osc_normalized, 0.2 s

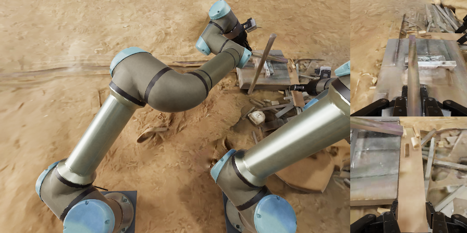R 542 -616 56, 52 -5 -85, -9 -100 0, 45. L 720 -376 127, -1 -69 -72, -100 2 -1, 22. Camera 72 23 809, 40 -2 -92, -2 -100 1

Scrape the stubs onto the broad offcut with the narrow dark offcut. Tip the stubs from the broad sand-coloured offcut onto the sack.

[0.000, 0.000, 0.000, 0.000, 0.000, 0.000, 0.89, -0.001, -0.043, -0.012, 0.000, 0.000, 0.000, 0.99]
